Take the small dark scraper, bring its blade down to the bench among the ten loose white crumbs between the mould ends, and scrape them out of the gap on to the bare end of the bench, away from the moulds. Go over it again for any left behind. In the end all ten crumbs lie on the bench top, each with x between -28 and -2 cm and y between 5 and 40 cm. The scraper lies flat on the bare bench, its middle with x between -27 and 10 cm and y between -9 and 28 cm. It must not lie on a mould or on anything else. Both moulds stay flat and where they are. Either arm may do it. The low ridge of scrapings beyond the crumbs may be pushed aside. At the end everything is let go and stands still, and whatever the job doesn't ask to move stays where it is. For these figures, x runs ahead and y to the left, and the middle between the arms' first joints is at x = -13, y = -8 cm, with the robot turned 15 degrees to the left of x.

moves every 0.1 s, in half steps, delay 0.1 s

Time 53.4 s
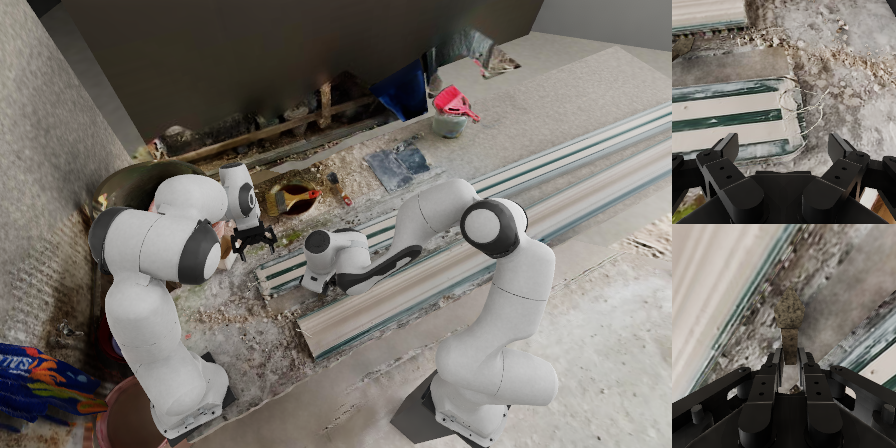C558 R495800378506599509409502542014e589672356 L438782392513590458405500470085e422646328

R496514501
R496512501
R495510503506502502490
R494510505506504502490
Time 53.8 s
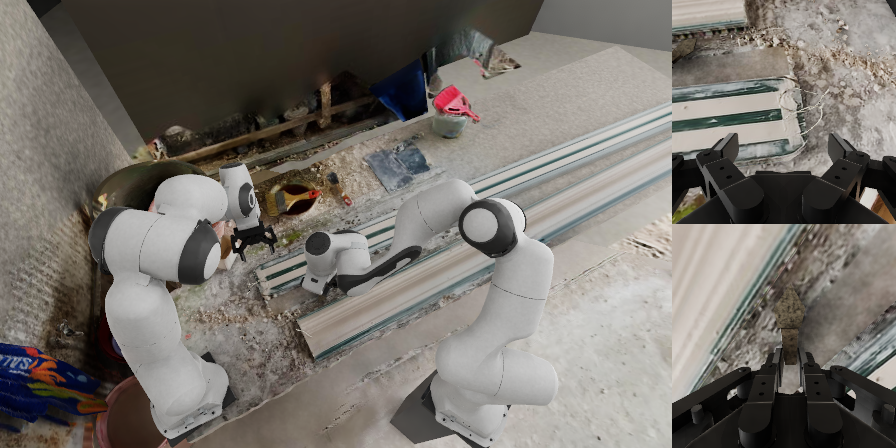C558 R495801377506599509409502541014e588673357 L438782392513590458405500470085e422646328

R496508505505504504490
R496508505505504504490
R494506505506504502490
R496504505506504502490
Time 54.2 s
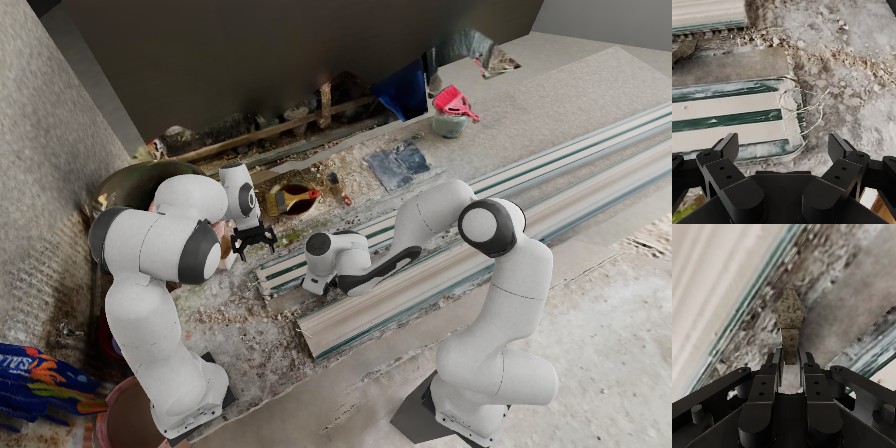C558 R495802377506599508409502541014e588673357 L438782392513590458405500470085e422646328

R494504505506504502490
R494502505506504502490
R495504503
R498502501
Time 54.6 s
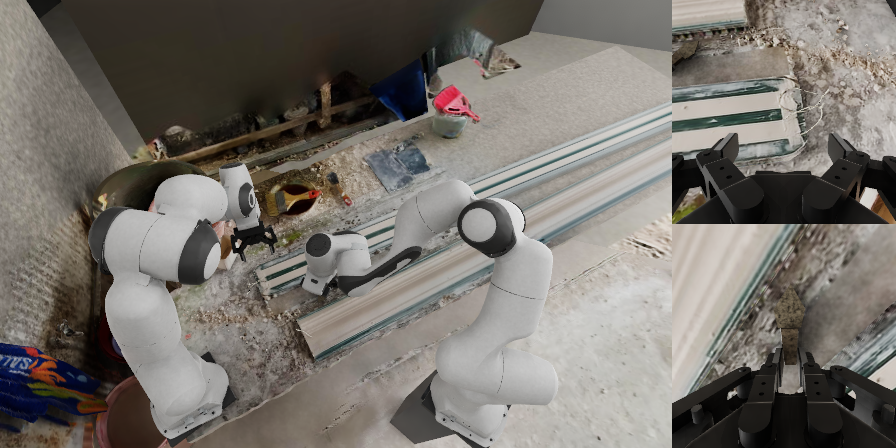C558 R495802377505599510409501542014e588674357 L438782392513590458405500470085e422646328

hold
hold
R501500502500500500514
R501498502500500500507
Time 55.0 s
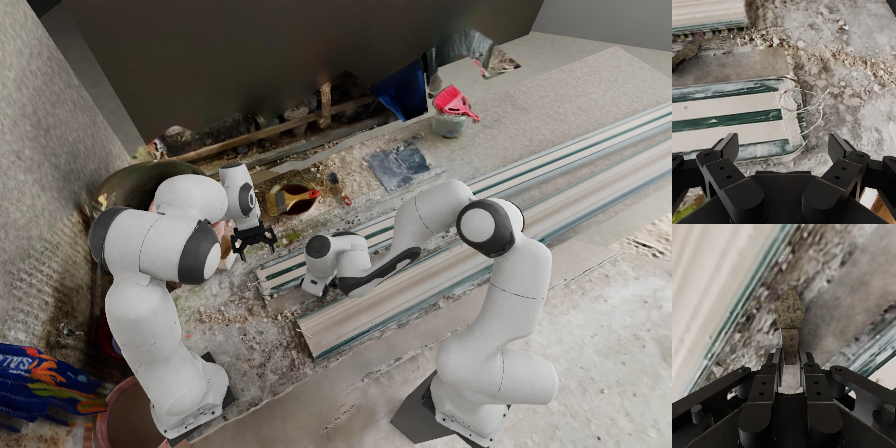C558 R494803377505599511410500543014e588674357 L438782392513590458405500470085e422646328

R501498502500500500507
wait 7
R501500498488498505500
R501502496476498510500
R501502496476498510500
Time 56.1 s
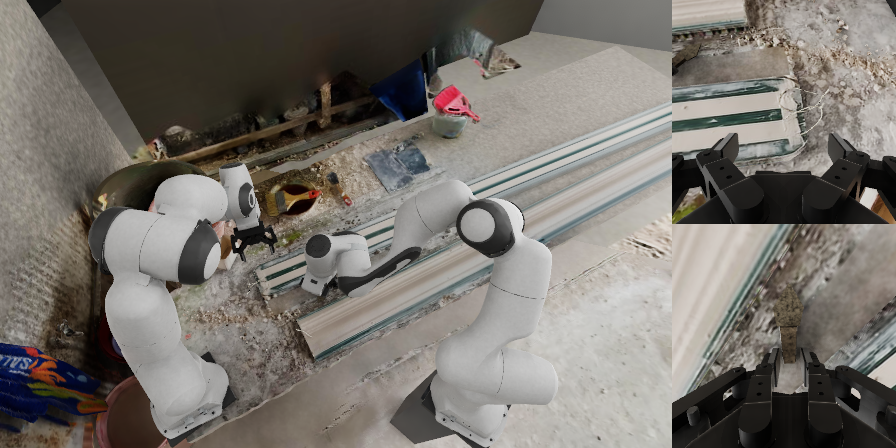C558 R494803378504599510410500543021e588674357 L438782392513590458405500470085e422646328

R501502496481500509500
R496500493486500506500
R493498488488500505500
R492496485491498502500
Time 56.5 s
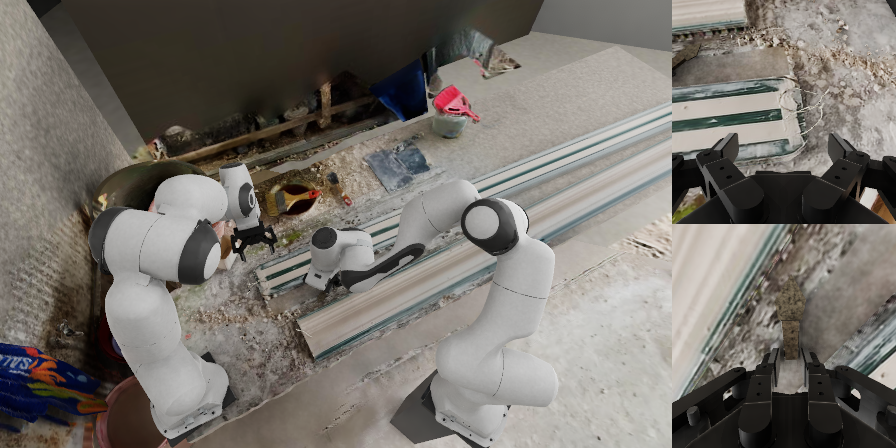C558 R495804379501600504410499543021e591676359 L438782392513590458405500470085e422646328

R492494485491498502500
R495496490494498500500
R499496496
R504500501
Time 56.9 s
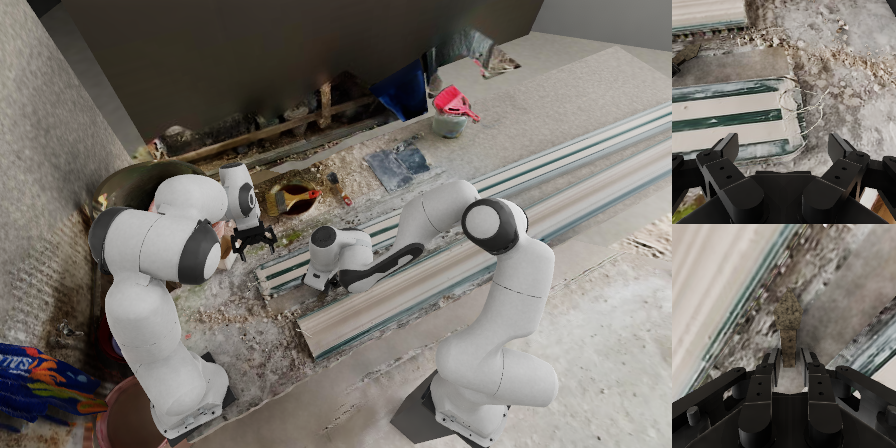C558 R494803377500600501409499543021e592677359 L438782392513590458405500470085e422646328

R506500502
R506500502
R504500501
hold
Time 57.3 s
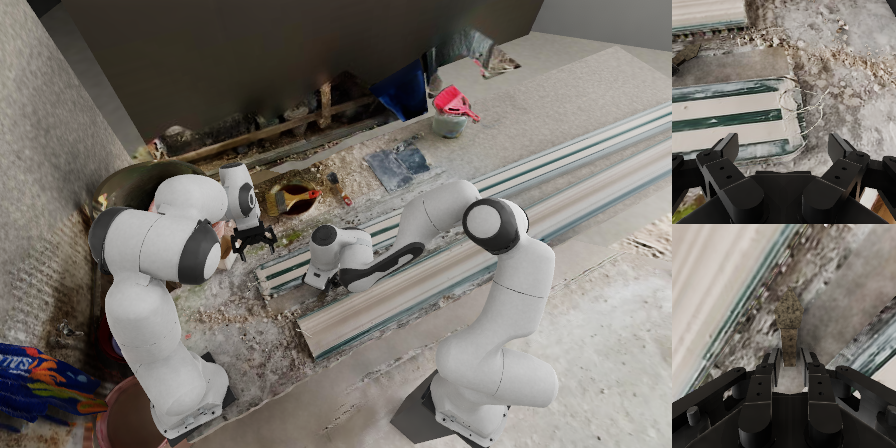C558 R494803377500600500409500542021e592677359 L438782392513590458405500470085e422646328

hold
hold
R500500500500500500479
R500500500500500500479
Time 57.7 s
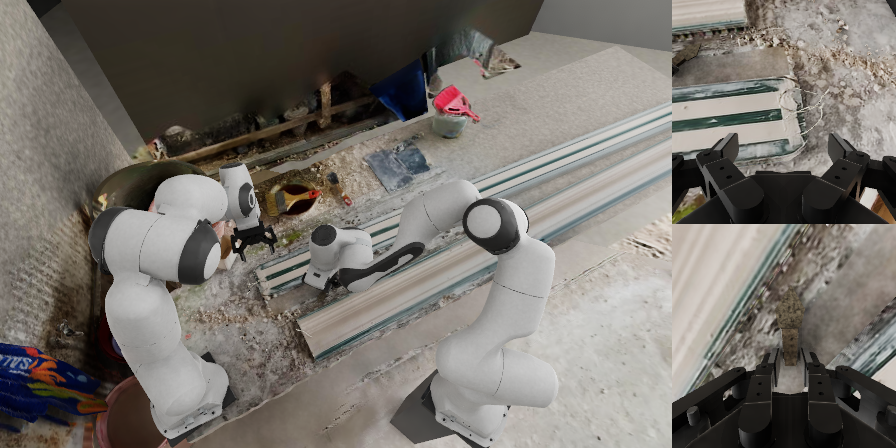C558 R494803377501600501409500542021e592677359 L438782392513590458405500470085e422646328

R500500500500500500480
R502502501500500500486
R501502498500500500486
R500502500500500500486
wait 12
R498504493502500499490
R495506488505500497490
R490506476507500498490
R487506467507502498490
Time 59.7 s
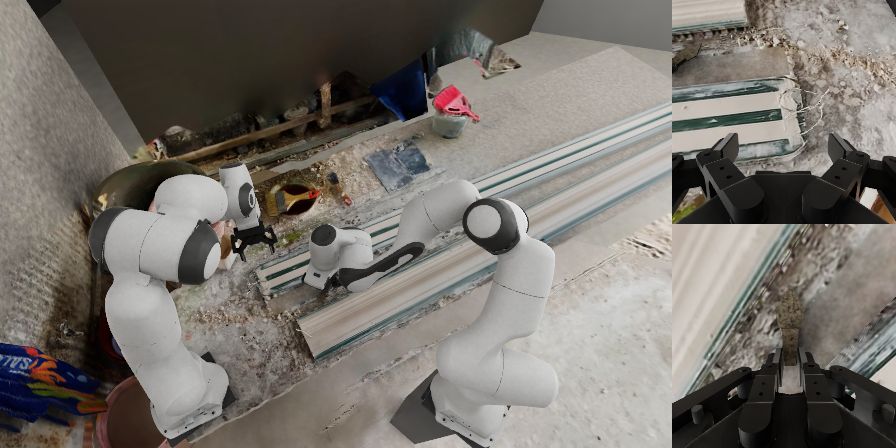C558 R494803377501600500409500542014e592677359 L438782392513590458405500470085e422646328

R483506460507504498490
R481506457507506498490
R481508459507506498490
R480508461507506498490
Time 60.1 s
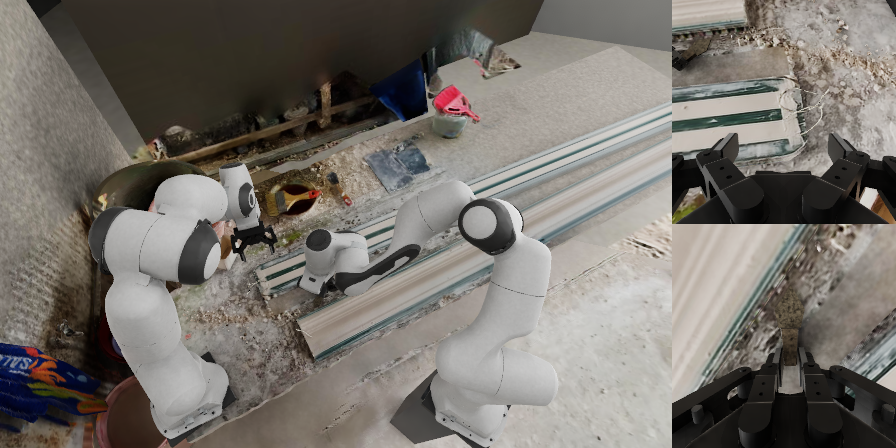C558 R491803373501600501410500543014e589677359 L438782392513590458405500470085e422646328

R476508466507506498490
R476506468507506498490
R473508471507506498490
R470508473505506497490
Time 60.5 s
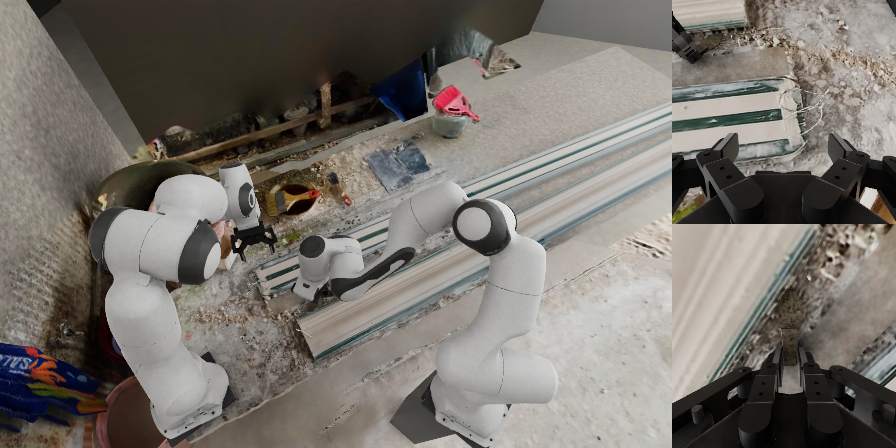C558 R487803369501600501410500544014e585677359 L438782392513590458405500470085e422646328

R466508474505504497490
R464508473505504497490
R459508476
R458508480502502499490
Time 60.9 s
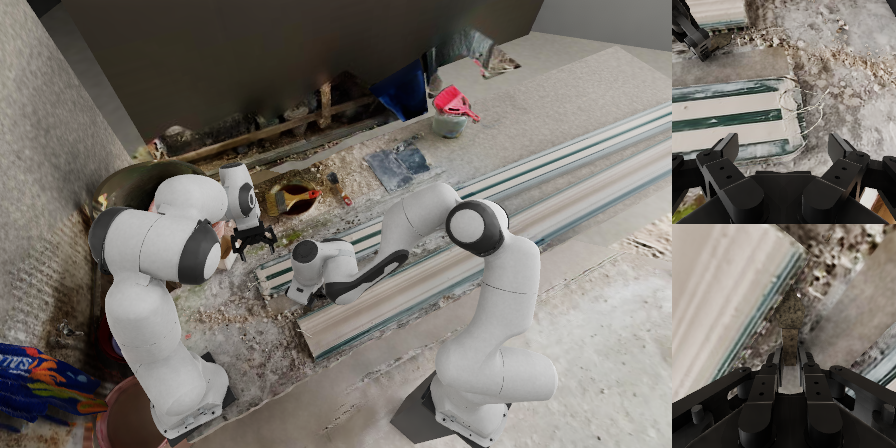C558 R482803366502600503411500545014e581677359 L438782392513590458405500470085e422646328

R455508489502492501490
R456508495500482500490e465518505
R456508502500468500490e469522508
R457508506501456498490
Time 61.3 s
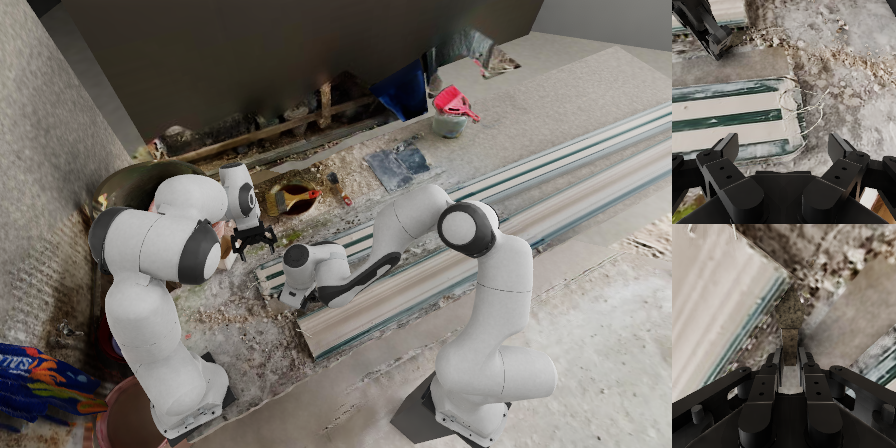C558 R477803364501600504408500539014e577678359 L438782392513590458405500470085e422646328

R459508505501452498490
R462508503500456500490
R466508503500462500490
R470508502500466500490
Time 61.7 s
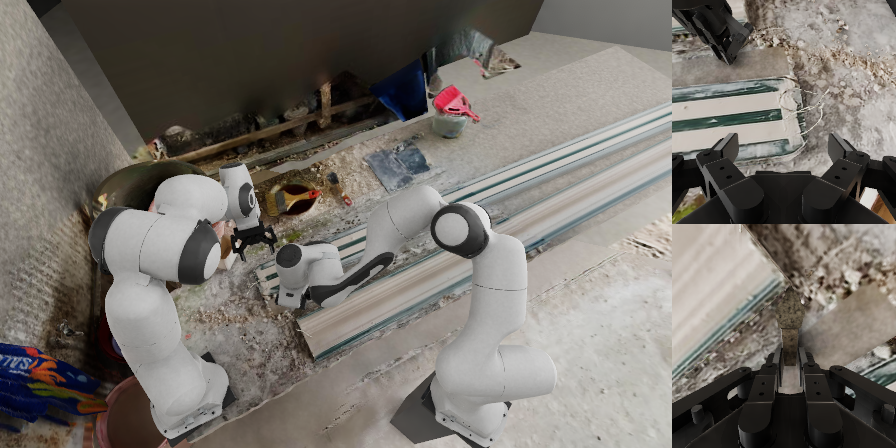C558 R472803365501600504401500517014e574680360 L438782392513590458405500470085e422646328

R471508500502468501490
R471508498502468501490
R474508497502472501490
R476508497502470501490
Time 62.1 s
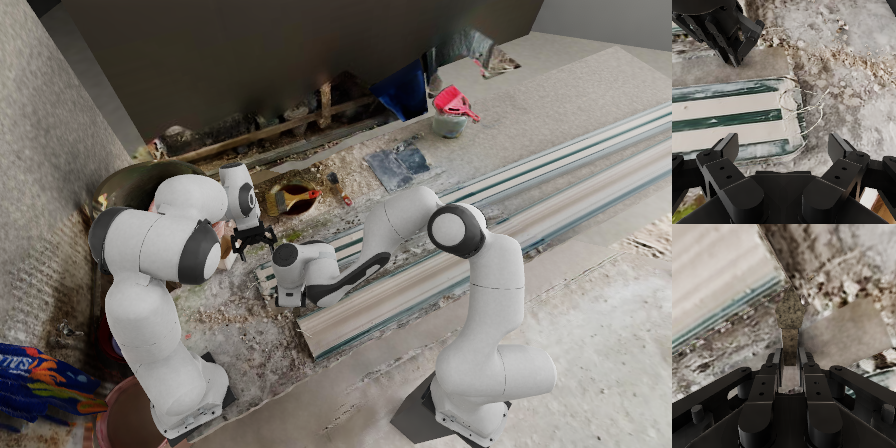C558 R469803365501600504400500501014e572682360 L438782392513590458405500470085e422646328

R480508496502468501490
R485508496502476501490
R488508497502486501490
R493508496502492501490
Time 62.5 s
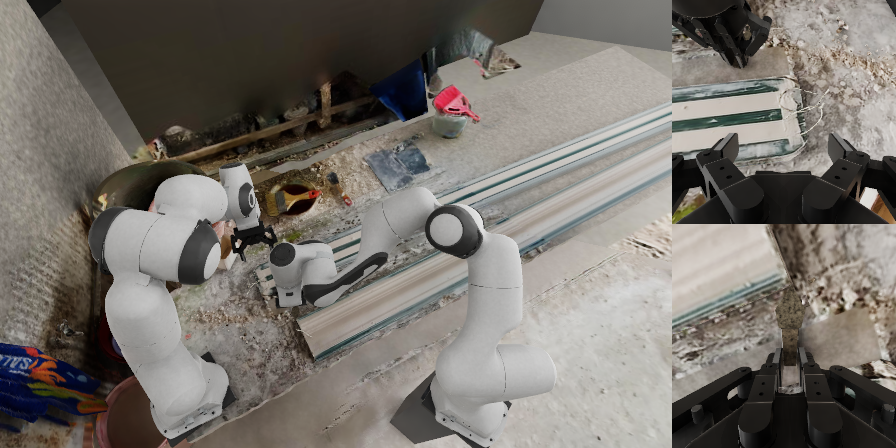C558 R467803365500600504401500488014e571683360 L438782392513590458405500470085e422646328

R495508496504494501490
R495508496e497508503
R495508496
R495508496
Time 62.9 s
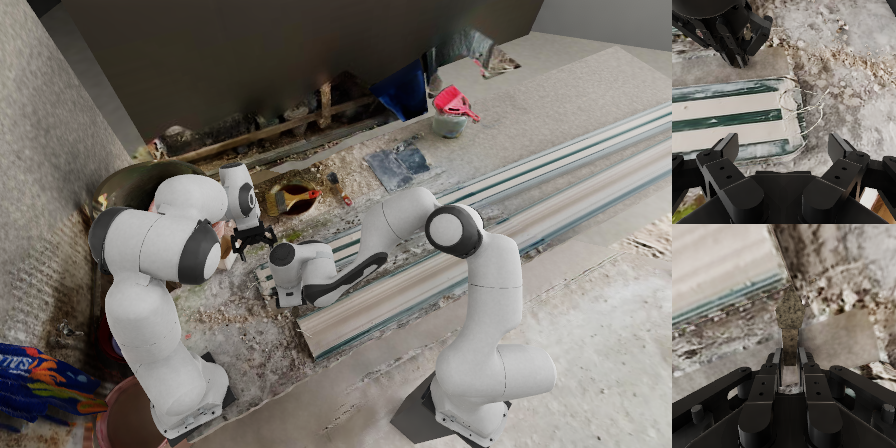C558 R467803365500600504401500487014e571683361 L438782392513590458405500470085e422646328

R495508496
R497508497
R497508497
R497508497
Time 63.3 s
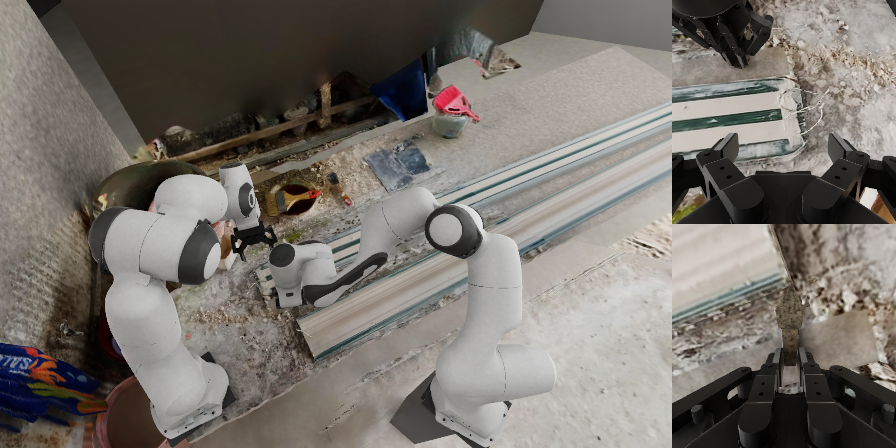C558 R467803365500600504401500486014e571683360 L438782392513590458405500470085e422646328

R492508493
R484508489
R479508479502494501490
R473508469502490501490
R468508460502484501490
R468510451501480502490
R469508449499478502490
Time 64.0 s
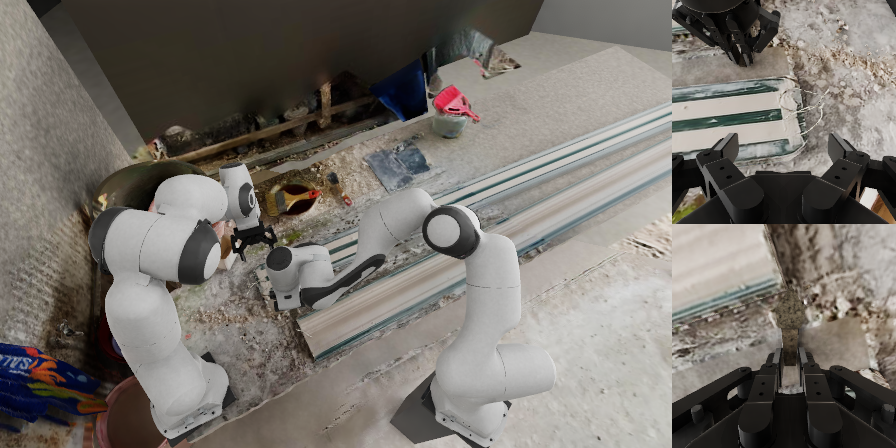C558 R464803363500600506402501481014e569684360 L438782392513590458405500470085e422646328

R472508454499478502490
R475510457499478502490
R477510458499478502490
R477510458499478502490
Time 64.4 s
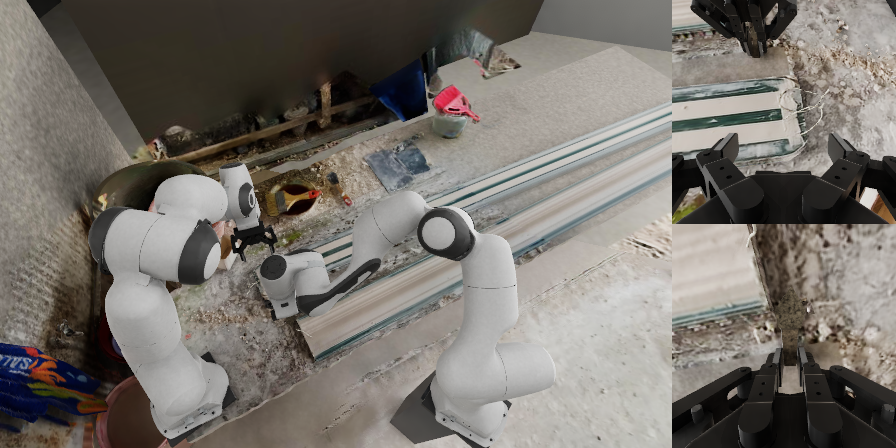C558 R461803358499600506405501470014e566684359 L438782392513590458405500470085e422646328

R477510456499480502490
R478510454499482502490
R478510452499484502490
R479510450499488502490e476508495
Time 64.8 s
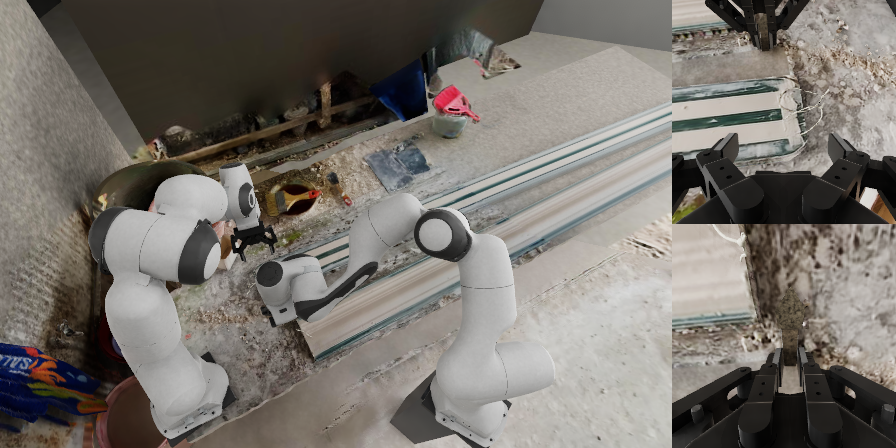C558 R458803353498600506408501461014e564685359 L438782392513590458405500470085e422646328

R479510450499490502490e477508493
R479510450499492502490
R480510453499492502490
R482510453499494502490
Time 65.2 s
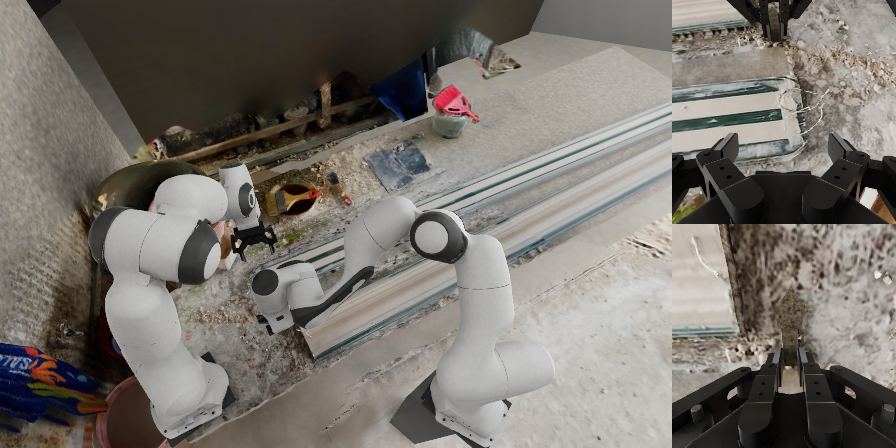C558 R455803347498600506410501456014e561685358 L438782392513590458405500470085e422646328

R482510455499494502490
R482510455
R482508455499496502490
R485510458
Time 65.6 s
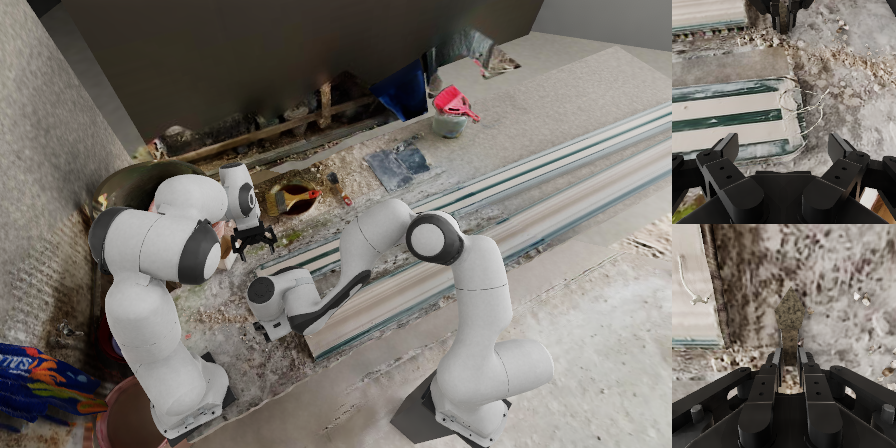C558 R453803342497600506412501453014e558685357 L438782392513590458405500470085e422646328

R490510464499498502490
R500510477
R509508490
R516510496
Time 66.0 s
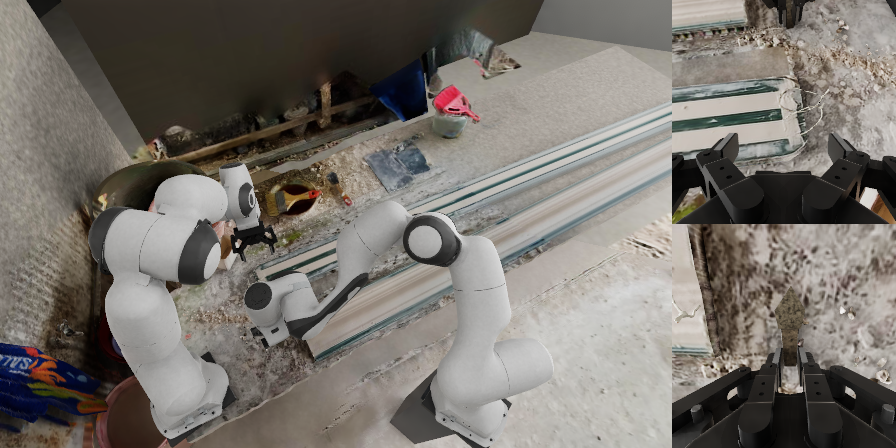C558 R452803339497600506413501451014e557685356 L438782392513590458405500470085e422646328

R518508497
R521508500
R526508503
R531508507
R533508508
R535508508
R535508508
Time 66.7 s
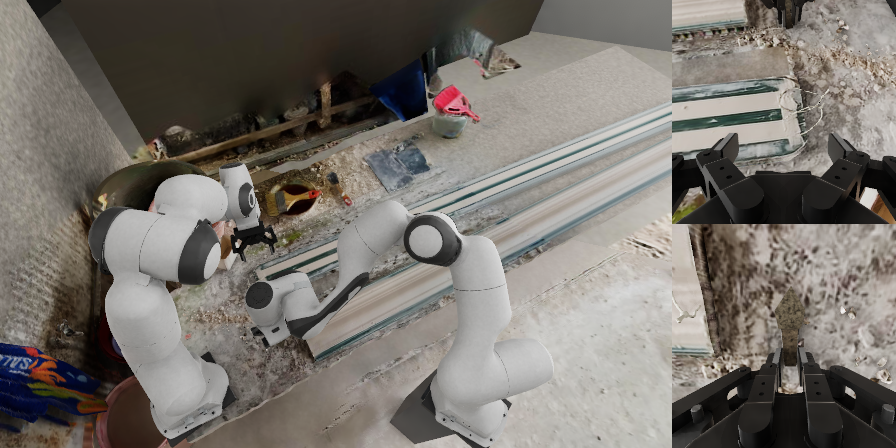C558 R452803339497600506413500451014e557685356 L438782392513590458405500470085e422646328

R533508508e518488501
R531508507e516488501
R529508506
R529508506
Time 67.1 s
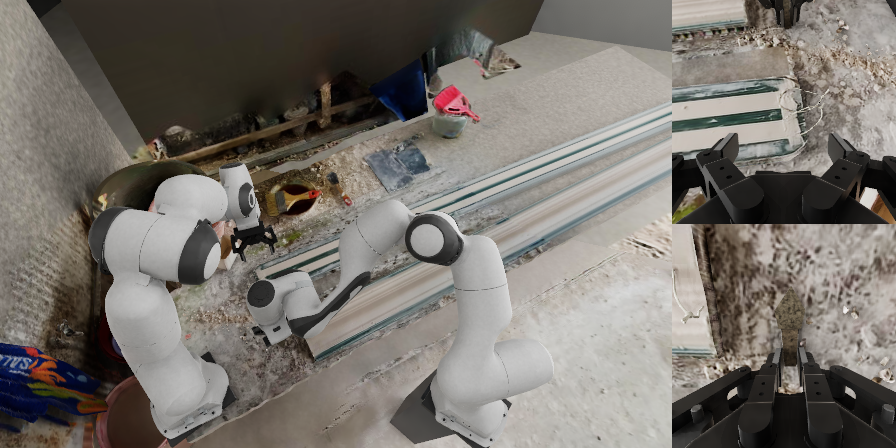C558 R453803339496600505413499451014e558685356 L438782392513590458405500470085e422646328

R529508506
R529508506
R529508506
R529508506
R524508505
R520508504
R510508501
R501508498
R491508495504502499490
R479508492
R471508485
R463508483
R460510480
R458510480501506502490
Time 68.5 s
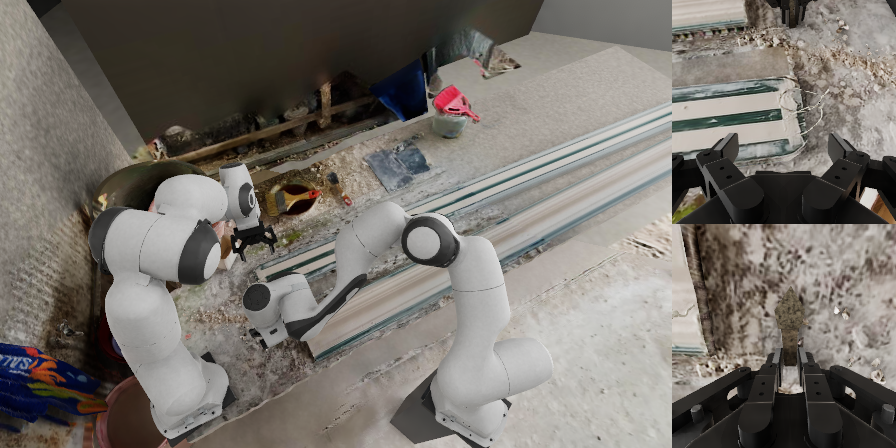C558 R450803338497600507413501450014e555685355 L438782392513590458405500470085e422646328

R467510484499508502490
R478510489499508502490
R487510494498508501490
R499510502498508501490
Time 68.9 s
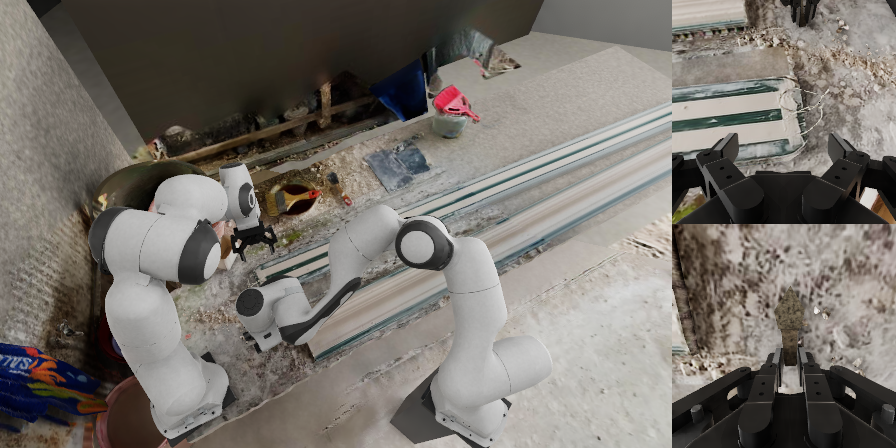C558 R446803336496600508414501450014e552686354 L438782392513590458405500470085e422646328

R507510504498508501490
R510510507498508501490
R512510508498508501490
R518508511498508501490
R521508512498508501490
R527508516498508501490
R529508517498506501490
R529510517500506500490
R529510515500506500490
R528510512
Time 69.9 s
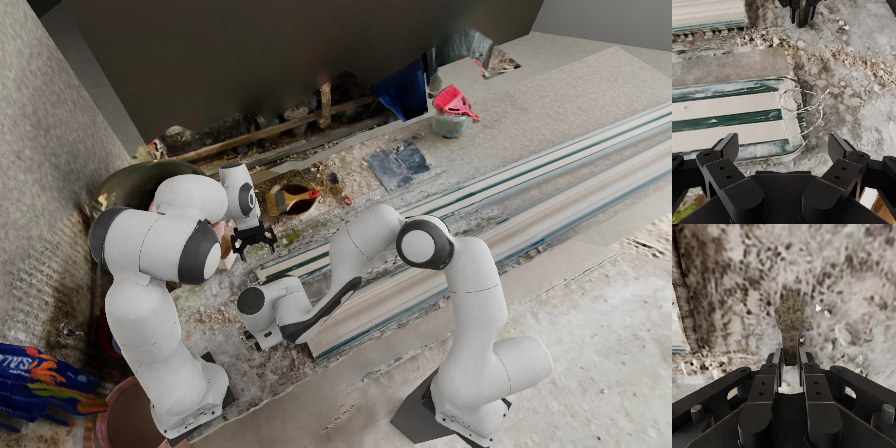C558 R447803337496600507413500450014e552686354 L438782392513590458405500470085e422646328

R528510510
R526510510
R526510510
R526508510
R526508510
R526508510
R526508510
R526502510500506500516
R526494510500506500516
R526492510500506500516
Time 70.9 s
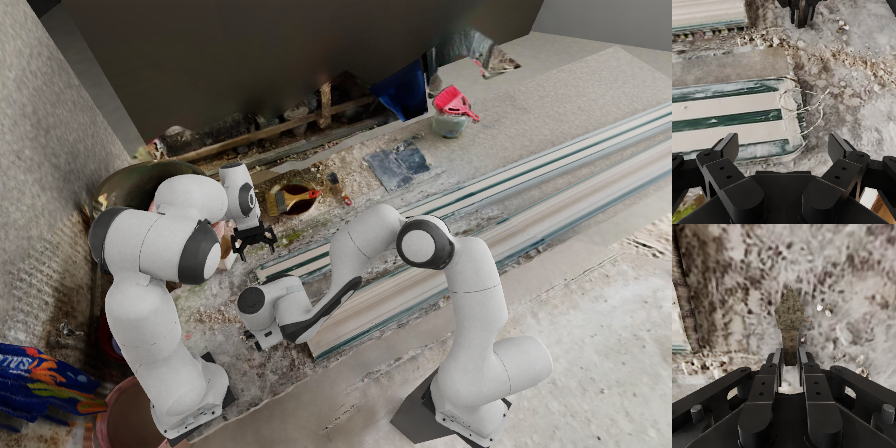C558 R447803337496600507413500450018e553686354 L438782392513590458405500470085e422646328

R524490509500504500508
R517476505
R512462501
R512434501
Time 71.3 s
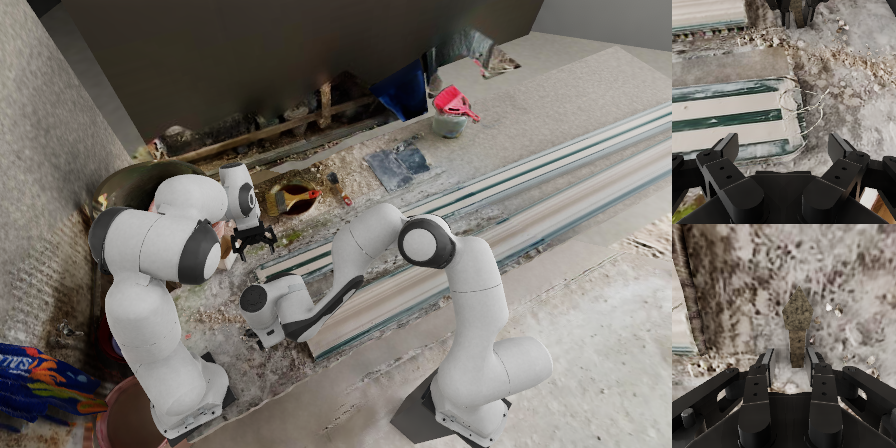C558 R448803338497600507413500451030e554686355 L438782392513590458405500470085e422646328

R514408502
R516390503
R521384506
R523398507506502500500
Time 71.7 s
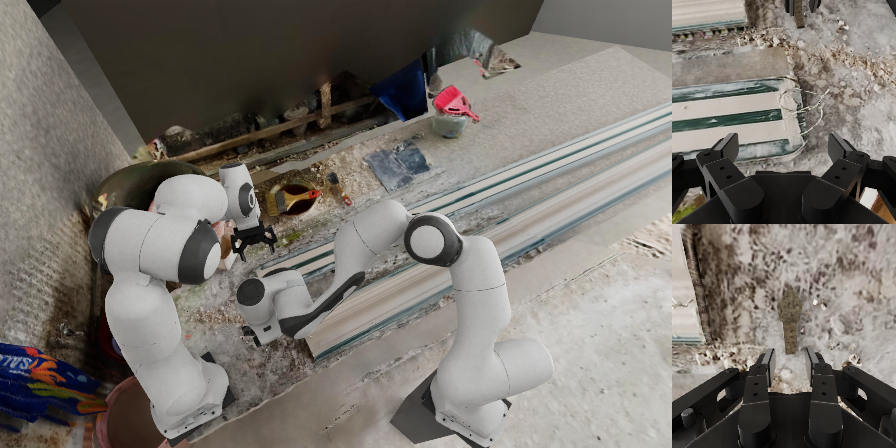C558 R447794338496600505412498452030e556683355 L438782392513590458405500470085e422646328

R526414505507500498500e532426468
R526438503507500498500e525438470
R527454501505500497500
R527468501505500497500
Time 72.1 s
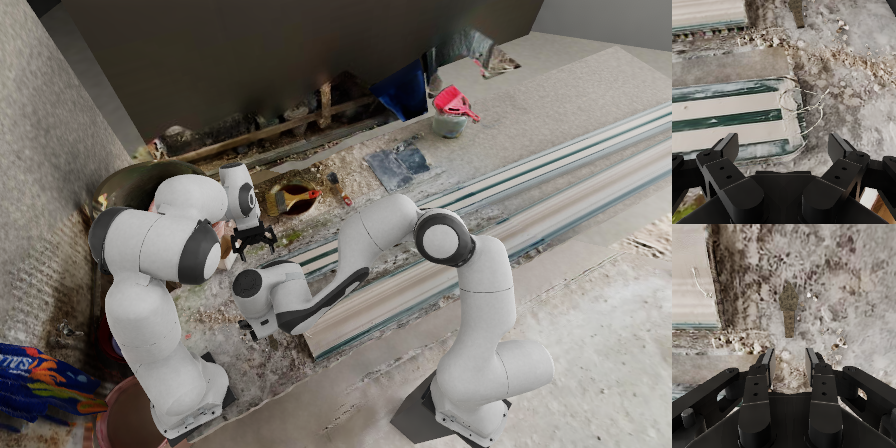C558 R447784338495600505412498452030e559677353 L438782392513590458405500470085e422646328

R525478501
R525482501
R524484503
R522482502
R522482502
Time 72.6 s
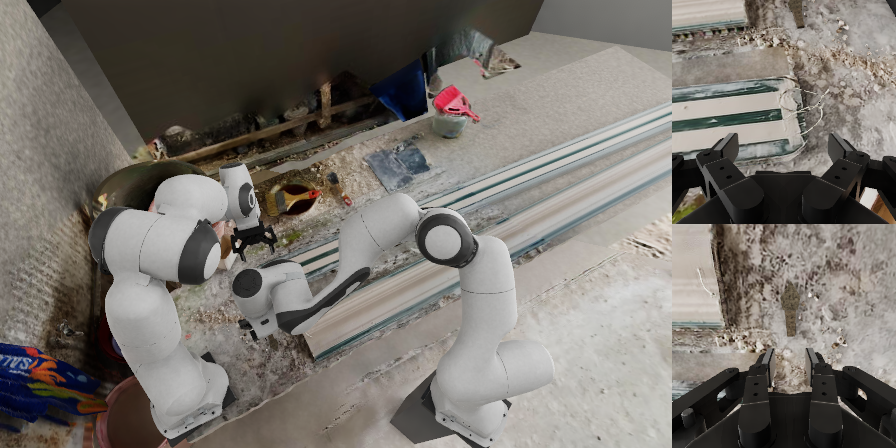C558 R447782338495600506412498452030e560676352 L438782392513590458405500470085e422646328

R520482502
R516486503
R508492500
R502498501
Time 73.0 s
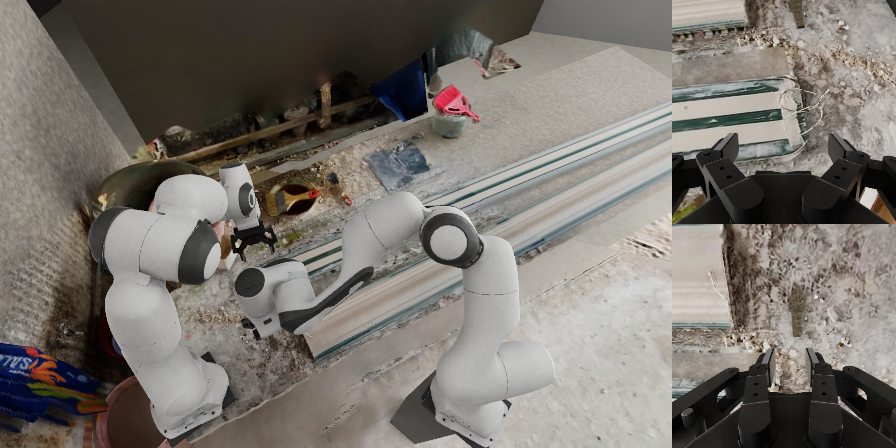C558 R450780338496600507412500452030e562673351 L438782392513590458405500470085e422646328

hold
R494504498
R494504498
R494504498
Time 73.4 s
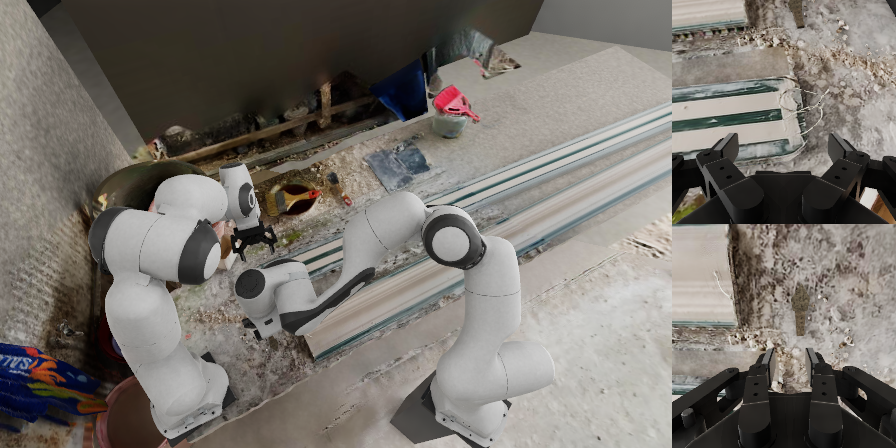C558 R451780338496600508412501452030e562672350 L438782392513590458405500470085e422646328

R494504498
R494504498
R494504498
R494504498
R494504498
R494504498
R494504498
R494504500
R494502500
R493500502
R495500503
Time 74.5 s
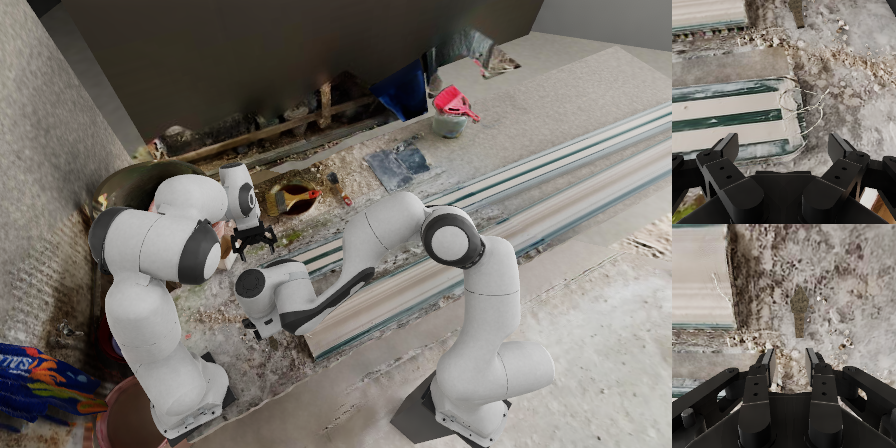C558 R451780338496600507412500452030e562673351 L438782392513590458405500470085e422646328

R496498501
hold
hold
hold
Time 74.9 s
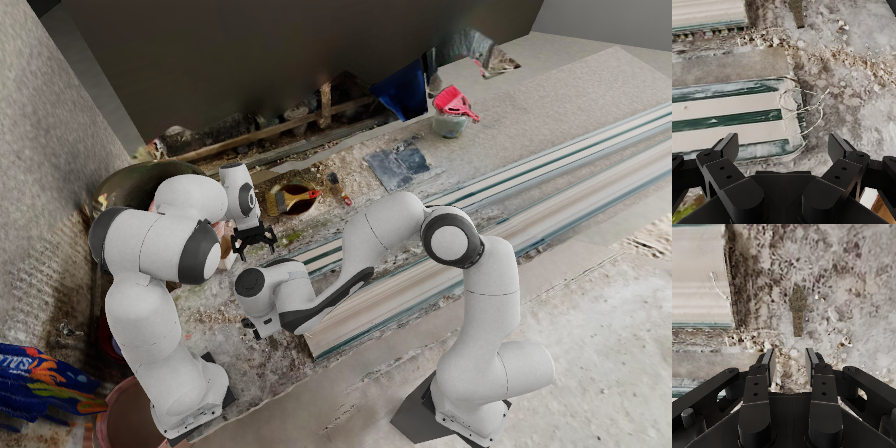C558 R450780338496600507412500452030e562673351 L438782392513590458405500470085e422646328

hold
hold
hold
hold
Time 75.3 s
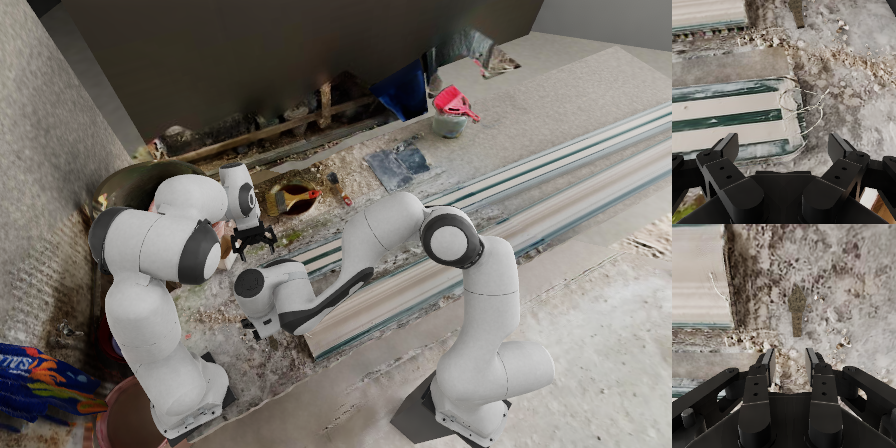C558 R450780338496600507412500452030e562673351 L438782392513590458405500470085e422646328

hold
hold
hold
hold
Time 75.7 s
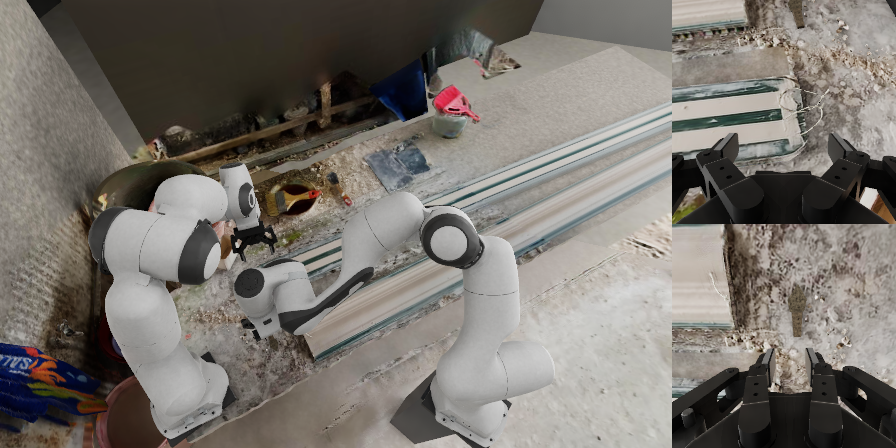C558 R450780338496600507412500452030e562673351 L438782392513590458405500470085e422646328

hold
hold
hold
hold
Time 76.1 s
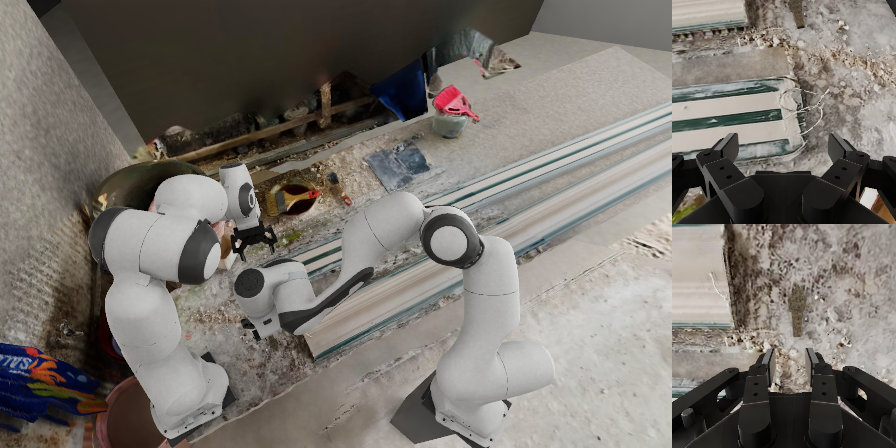C558 R450780338496600507412500452030e562673351 L438782392513590458405500470085e422646328

done
